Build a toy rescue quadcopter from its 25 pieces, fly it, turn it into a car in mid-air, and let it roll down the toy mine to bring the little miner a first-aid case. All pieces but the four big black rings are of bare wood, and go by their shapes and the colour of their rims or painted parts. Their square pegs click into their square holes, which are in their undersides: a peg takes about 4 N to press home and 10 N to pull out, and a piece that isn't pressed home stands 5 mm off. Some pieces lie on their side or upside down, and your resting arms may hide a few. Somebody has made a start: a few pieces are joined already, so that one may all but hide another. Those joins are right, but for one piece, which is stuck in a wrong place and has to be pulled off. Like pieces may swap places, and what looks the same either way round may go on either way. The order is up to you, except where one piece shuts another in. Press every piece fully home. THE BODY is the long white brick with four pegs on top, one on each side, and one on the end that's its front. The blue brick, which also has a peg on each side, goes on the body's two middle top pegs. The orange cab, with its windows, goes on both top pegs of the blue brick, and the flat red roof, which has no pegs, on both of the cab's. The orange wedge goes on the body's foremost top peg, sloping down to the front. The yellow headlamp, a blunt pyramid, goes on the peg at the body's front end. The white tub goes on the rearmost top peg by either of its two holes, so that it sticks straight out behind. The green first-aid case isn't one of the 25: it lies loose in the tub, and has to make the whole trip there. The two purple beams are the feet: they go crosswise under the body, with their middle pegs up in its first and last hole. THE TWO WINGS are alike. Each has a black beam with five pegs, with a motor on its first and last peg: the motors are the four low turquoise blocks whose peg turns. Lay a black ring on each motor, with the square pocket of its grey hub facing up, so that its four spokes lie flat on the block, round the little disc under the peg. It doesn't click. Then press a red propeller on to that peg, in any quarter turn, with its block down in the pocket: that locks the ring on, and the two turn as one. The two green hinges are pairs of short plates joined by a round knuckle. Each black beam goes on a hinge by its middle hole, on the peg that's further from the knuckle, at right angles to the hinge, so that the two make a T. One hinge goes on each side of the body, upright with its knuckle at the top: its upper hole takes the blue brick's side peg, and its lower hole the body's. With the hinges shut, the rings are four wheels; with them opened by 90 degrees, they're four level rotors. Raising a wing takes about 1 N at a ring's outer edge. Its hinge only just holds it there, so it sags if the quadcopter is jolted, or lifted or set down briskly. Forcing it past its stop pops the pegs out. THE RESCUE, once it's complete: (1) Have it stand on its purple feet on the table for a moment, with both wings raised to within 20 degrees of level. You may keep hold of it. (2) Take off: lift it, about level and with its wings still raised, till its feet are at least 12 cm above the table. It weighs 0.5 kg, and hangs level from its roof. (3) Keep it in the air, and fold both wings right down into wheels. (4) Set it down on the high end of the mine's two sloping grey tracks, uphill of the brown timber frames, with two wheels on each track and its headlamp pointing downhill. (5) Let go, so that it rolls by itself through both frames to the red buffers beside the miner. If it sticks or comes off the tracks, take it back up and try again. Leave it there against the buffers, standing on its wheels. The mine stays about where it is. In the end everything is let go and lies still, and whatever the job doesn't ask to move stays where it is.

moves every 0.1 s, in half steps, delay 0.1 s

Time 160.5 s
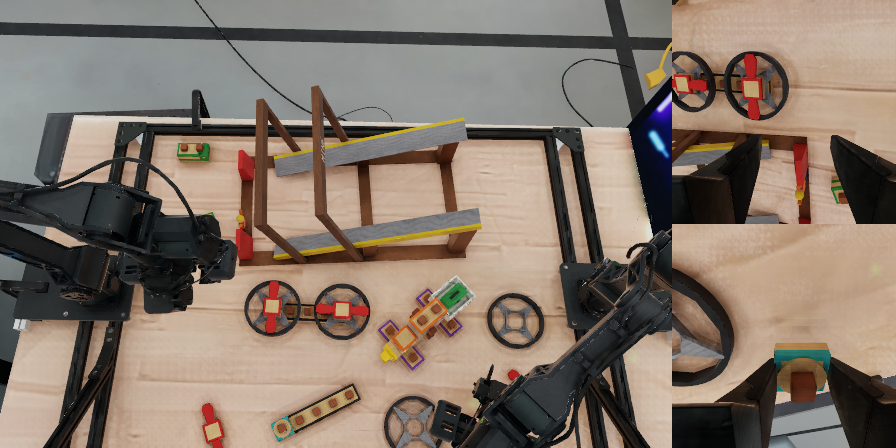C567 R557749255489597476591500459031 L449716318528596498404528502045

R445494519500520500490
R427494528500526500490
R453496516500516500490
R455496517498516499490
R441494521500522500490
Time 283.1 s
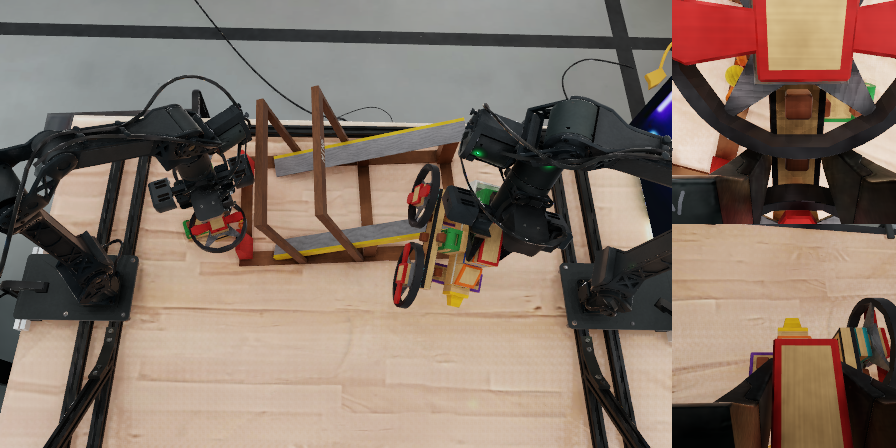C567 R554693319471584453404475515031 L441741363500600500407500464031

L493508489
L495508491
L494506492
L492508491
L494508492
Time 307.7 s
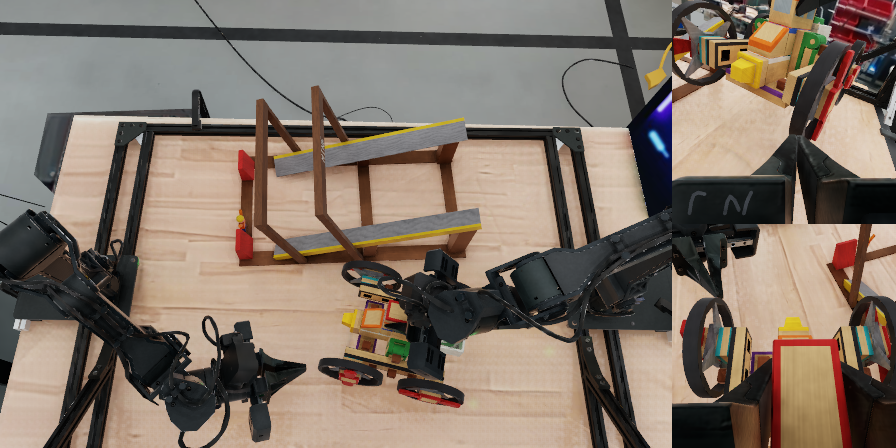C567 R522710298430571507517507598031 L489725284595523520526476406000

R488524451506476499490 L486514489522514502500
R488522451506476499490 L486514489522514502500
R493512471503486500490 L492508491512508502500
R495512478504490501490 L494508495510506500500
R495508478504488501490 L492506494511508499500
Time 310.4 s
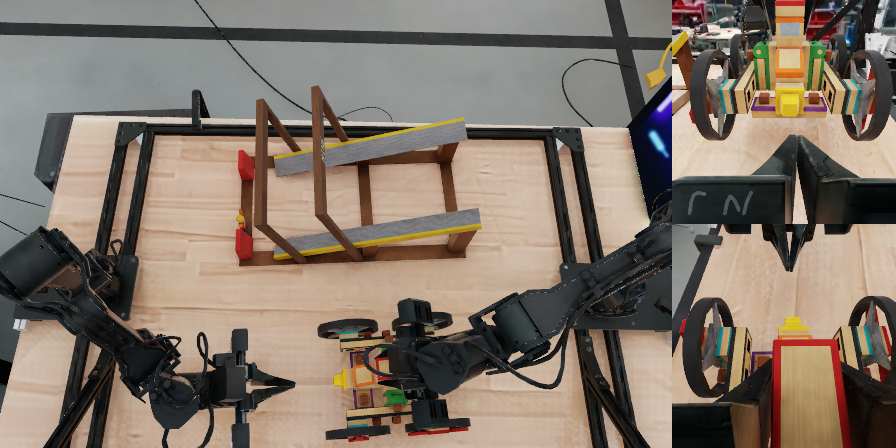C567 R518718282431572494491500600031 L488733276597521509509500400000

L525526466501498498500
L530524470
L541530466
L541530463
L551522482
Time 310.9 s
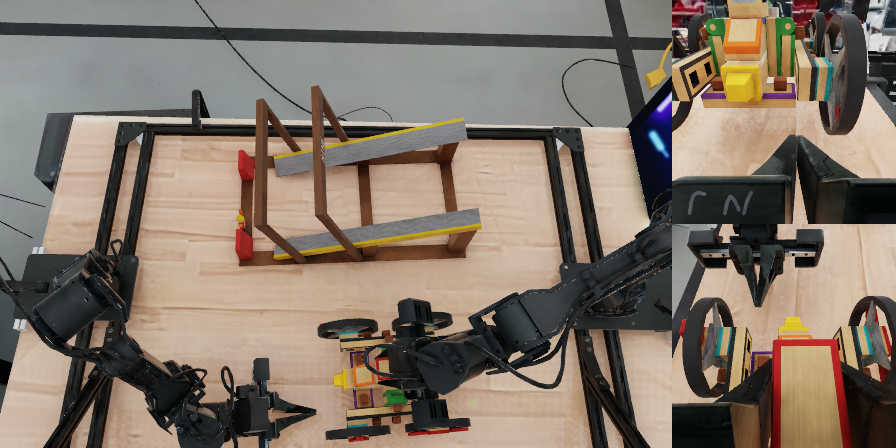C567 R518718282431572494491500600031 L496741267597520510510500401000

L565514499
L547506503
L521498487
L510494469
L508484460
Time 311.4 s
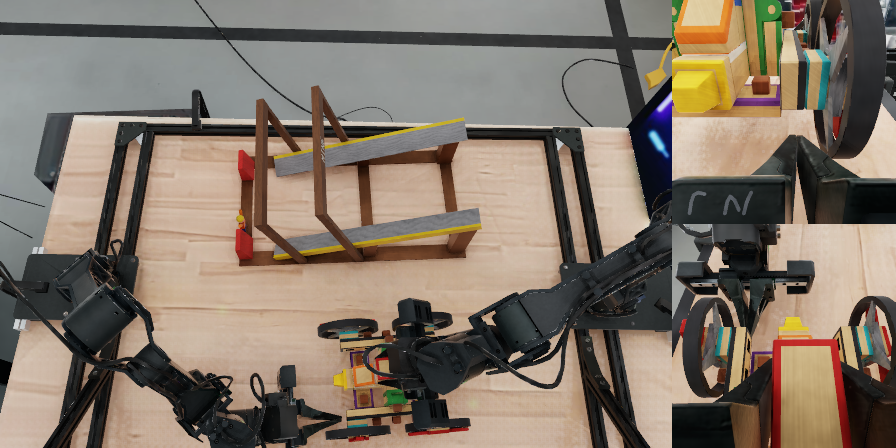C567 R518718282431572494491500600031 L505743265597521510510501400000

L506474455
L503464456
R497502503 L503458459
L502454466
L503448468
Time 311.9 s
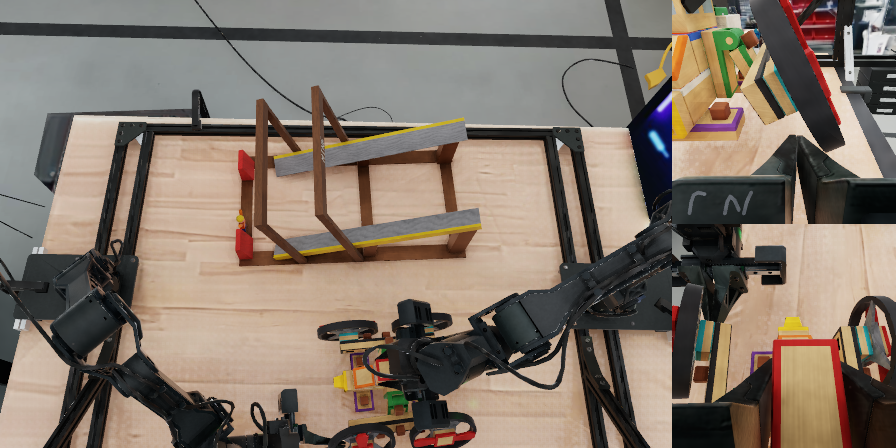C567 R518718282431572493490500600031 L506737256597521510510502401000

L502444478
L501442486
L499446492
L501450498
L499460502
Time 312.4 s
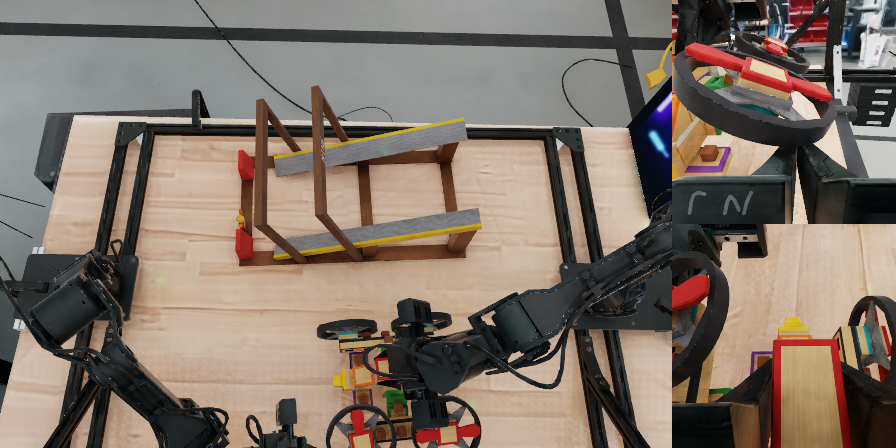C567 R518718282430571493491500600031 L506724252597521510510502401000

L499468504
L500482503
L500492500
L478498495
L457498493
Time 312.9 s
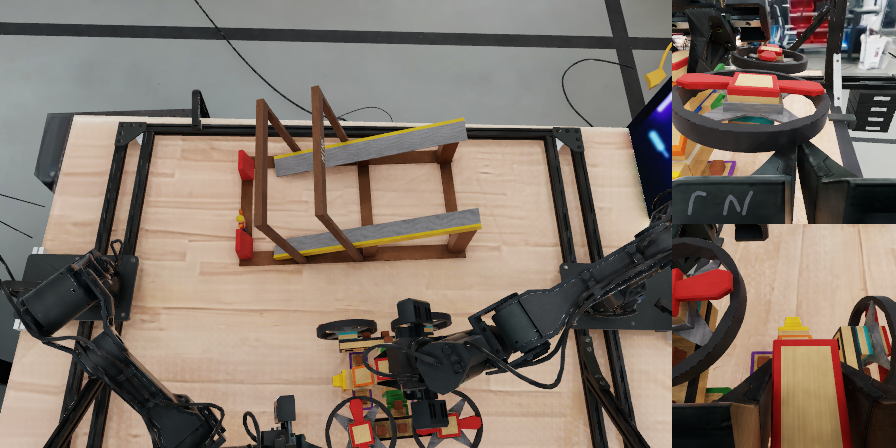C567 R518718282430571493491500600031 L506720252597521510510502401000

L446506512
L448512532
L468524554
L486530561
L495534566
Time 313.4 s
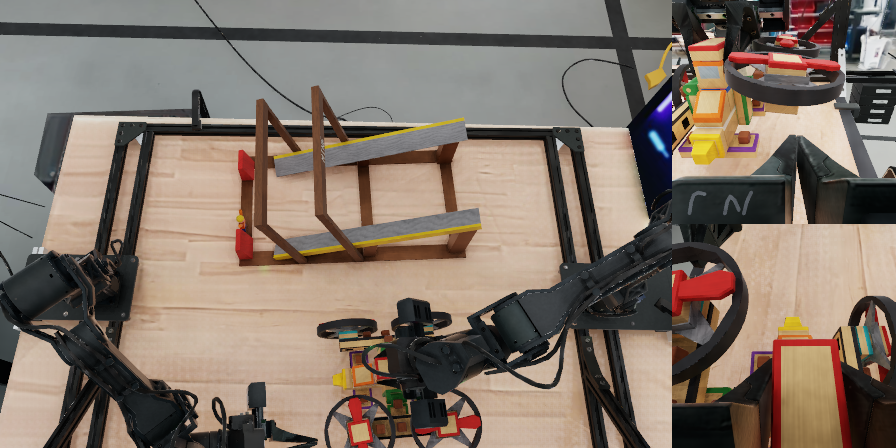C567 R518718282431572494491500600031 L495723259597520510510501401000

L497520541
L496522543
L494526555
L495534563
L497522541
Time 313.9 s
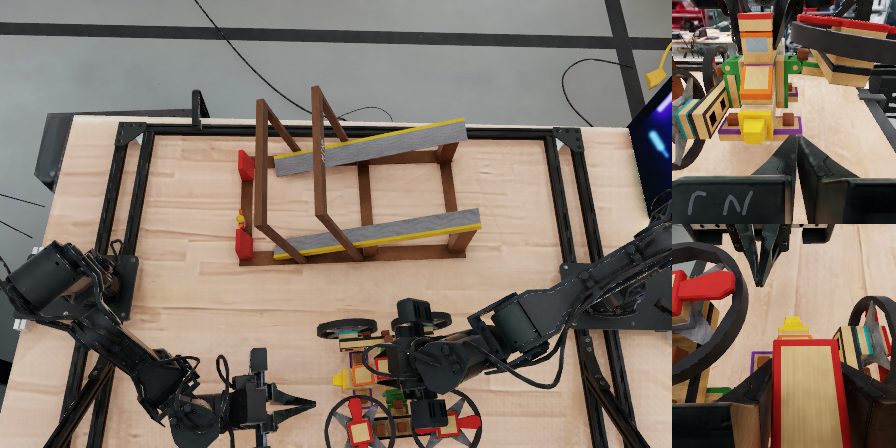C567 R518718282431572494491500600031 L494730274597520510510500401000

L496518533503500500500
L497516532
L499518533
L498514524
L499510520
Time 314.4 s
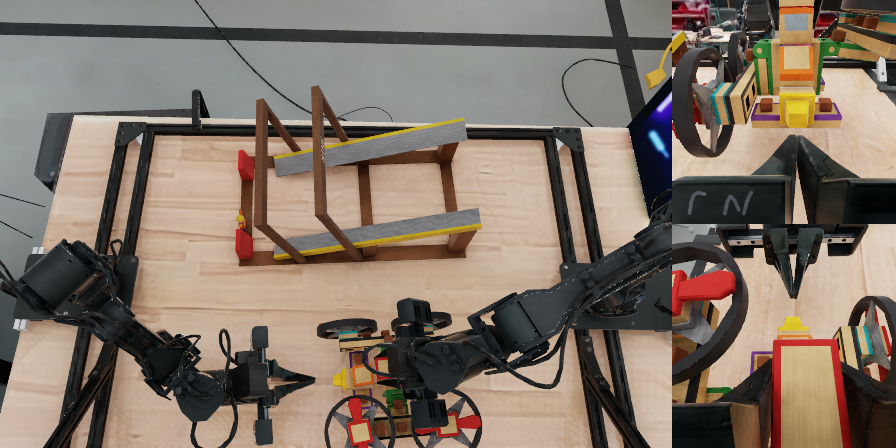C567 R518718282431572494491500600031 L493734282597520511511501401000

L497508516
L500504513
L498506509
L498506509
L500506510
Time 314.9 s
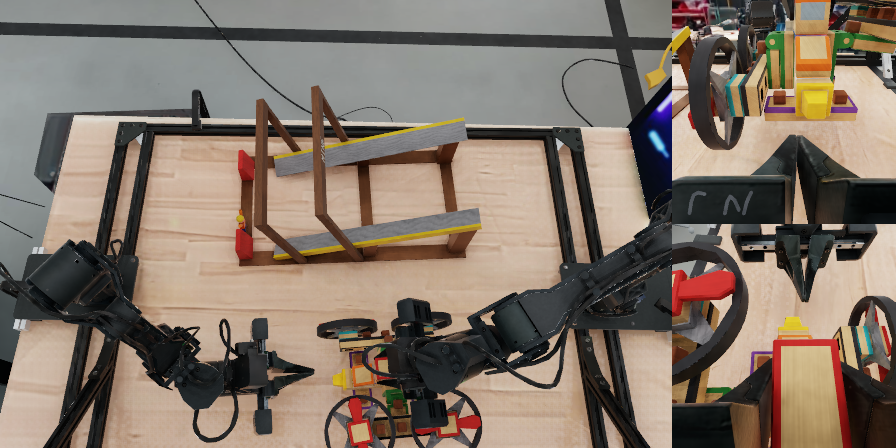C567 R518718282431572494491500600031 L493736285597520510510501401000

L501504508
L499504507
L499504504
hold
hold
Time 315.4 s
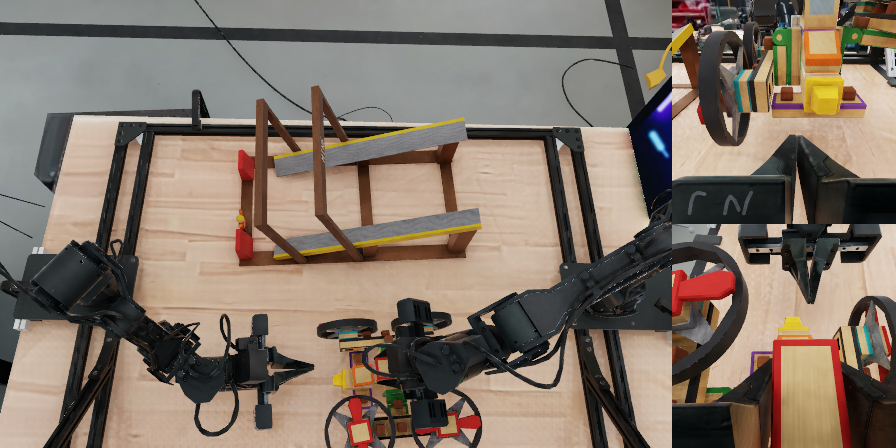C567 R518718282431572494491500600031 L493737287597520510510501401000

hold
L505512525
L511530553
L508528550
L532518524
L559512510
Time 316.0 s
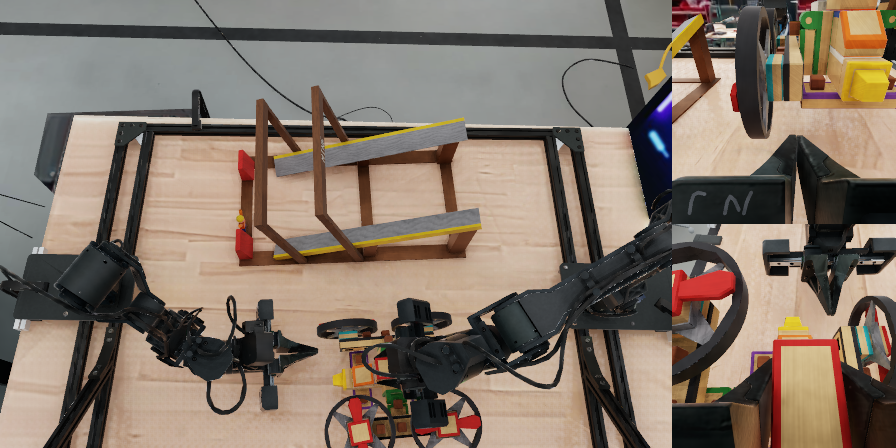C567 R518718282431572494491500600031 L496742295597521511511501401000

L546506504
L517498514
L503496528
L500484541501500498500
L497476544
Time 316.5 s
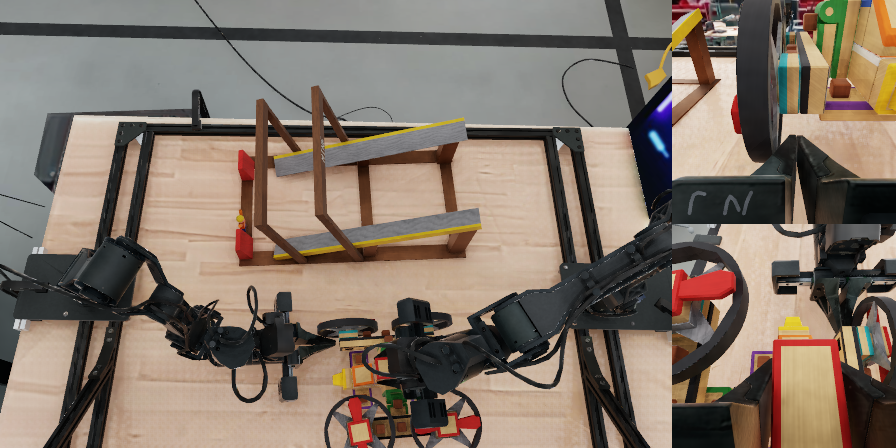C567 R518718283430572494491499600031 L502742300597521510510501400000

L496464543
L495460537
L495458535
L497452529
L498446522
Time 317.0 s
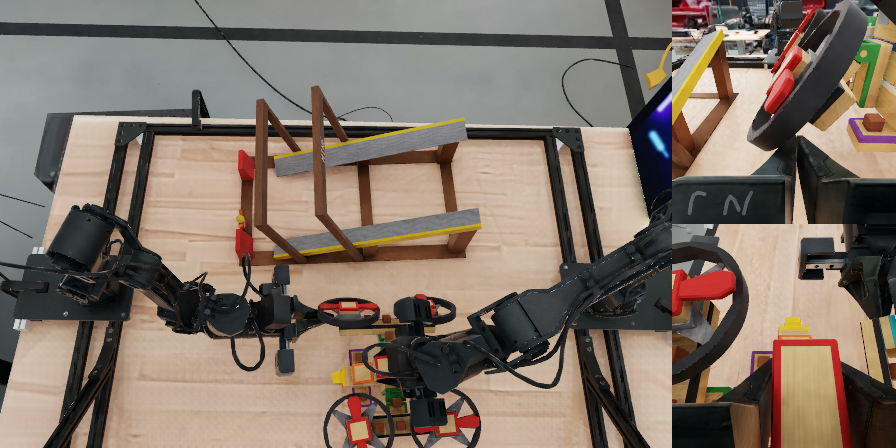C567 R518718283430571495492499600031 L501732309597521510510500400000

L497446513
L498452506
L500452500
L500462497
L501468493
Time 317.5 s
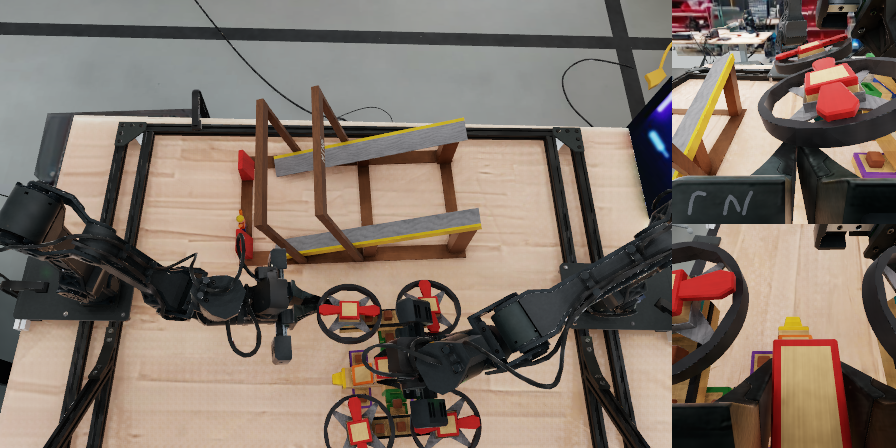C567 R518718283430571494491500600031 L500722310597521510510500401000

L501480496
L501492498
L484498500
L464504496
L449500486
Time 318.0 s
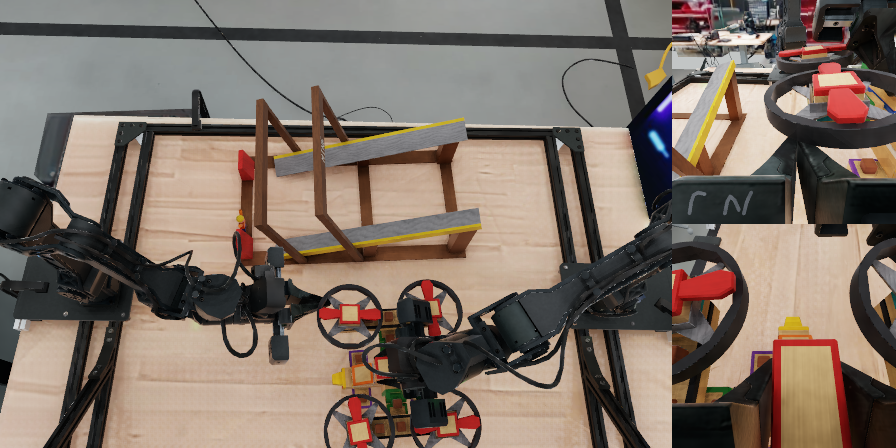C567 R518718282430571494491500600031 L497719309597521510510501401000

L443498478
L459508458
L477522442
L489524441
L490522440
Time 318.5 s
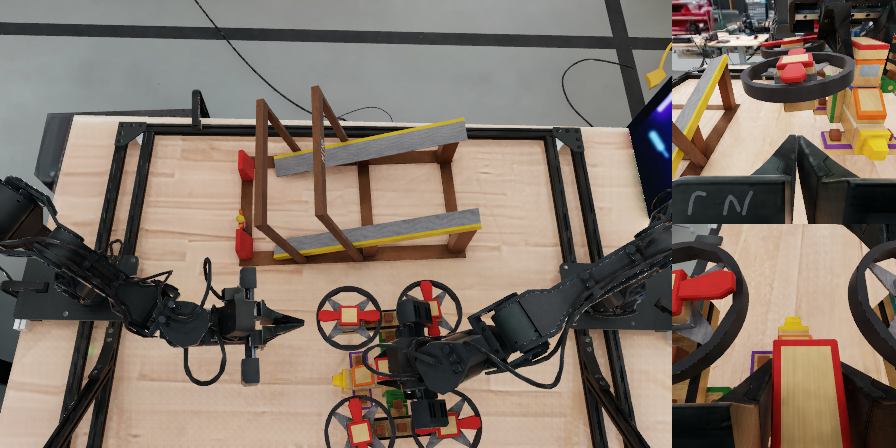C567 R518718282431572493491500600031 L488722299597520510510501400000

L490524440
L489522441499500502500
L494512466
L496508473
L496510473
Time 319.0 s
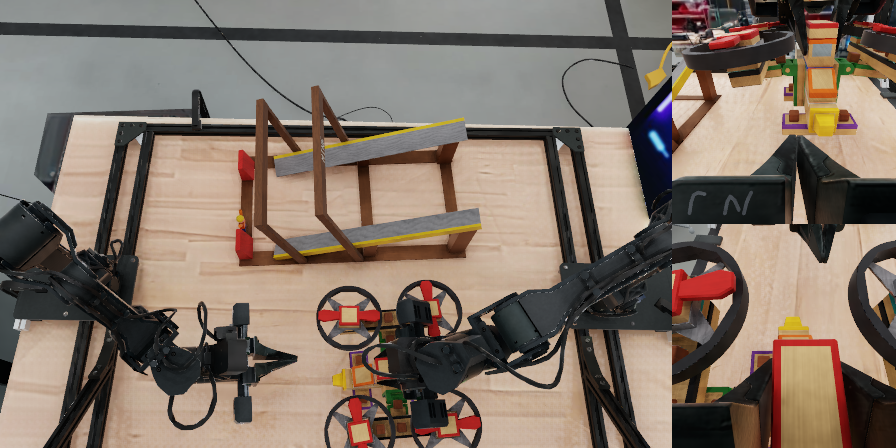C567 R518718282431572494491500600031 L486726288597521510510502401000

L494508469
L496508476
L497506482
L499504486
L499504489
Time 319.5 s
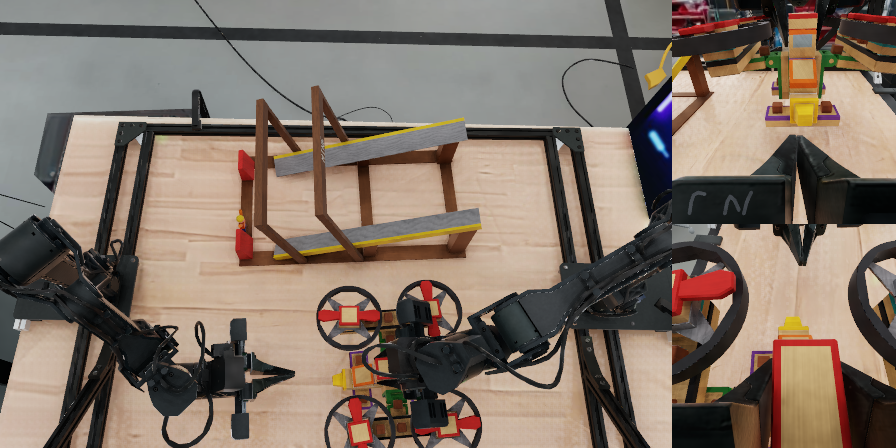C567 R518718282431572494491500600031 L485728282597520510510502401000

L499504492
L498502490
L499502489
L499504489
L499502492
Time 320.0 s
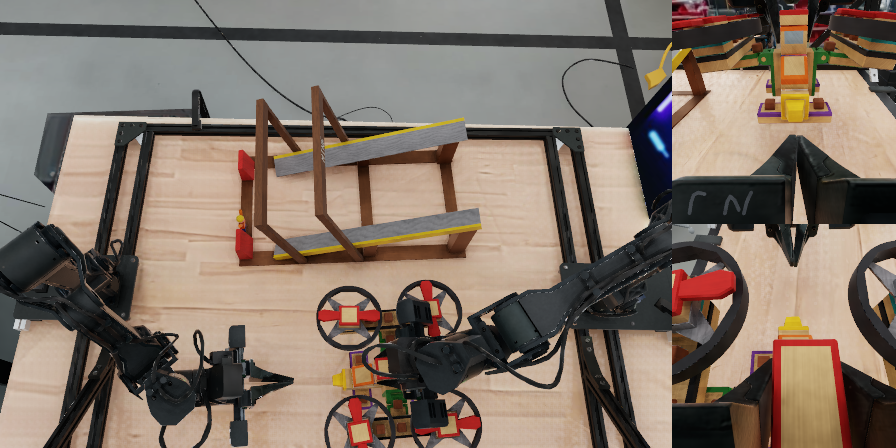C567 R518718282431572494491500600031 L485730280597520510510502401000

hold
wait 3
R502502501
R500502500
R500510500
R500514500
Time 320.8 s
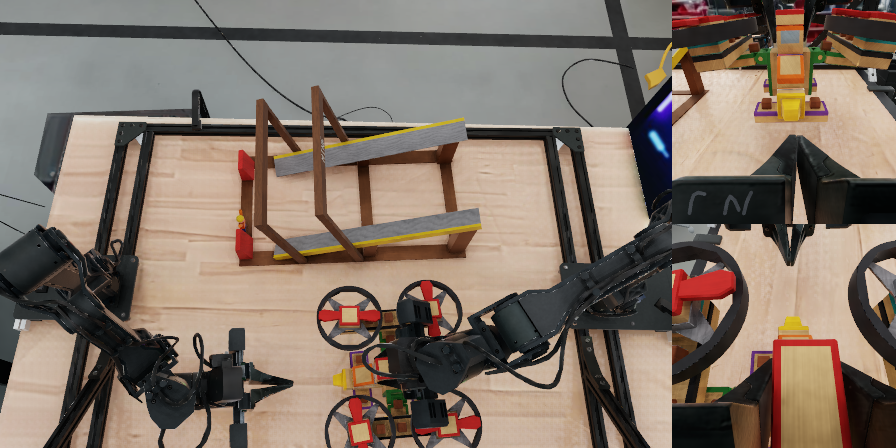C567 R518719282430572494491500600031 L485730279597520510510502401000

R502522501
R500524500500498500490
R501528498
R501528498
R500530500
